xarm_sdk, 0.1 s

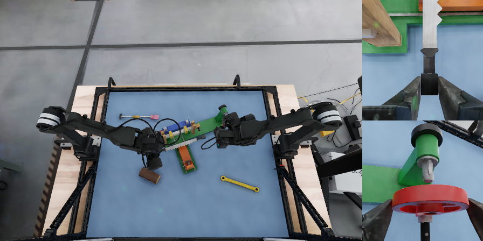R 114 -212 107, 70 7 -71, 33 -92 23, 72. L -12 130 73, 12 -37 -92, -95 -32 1, 16. Camera -301 10 1031, 42 1 -91, 0 -100 -1
right.set_servo_cartesian([113.8, -212.0, 106.6, 162.0, -42.0, 32.0])
right.set_gripper_position(764)
left.set_servo_cartesian([-11.7, 129.6, 72.7, 179.6, -22.6, -71.4])
left.set_gripper_position(168)

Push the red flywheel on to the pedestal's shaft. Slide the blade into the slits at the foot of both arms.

right.set_servo_cartesian([113.6, -211.9, 106.7, 162.0, -42.0, 32.0])
right.set_gripper_position(323)
left.set_servo_cartesian([-10.3, 128.4, 70.5, 179.9, -22.8, -71.1])
left.set_gripper_position(0)
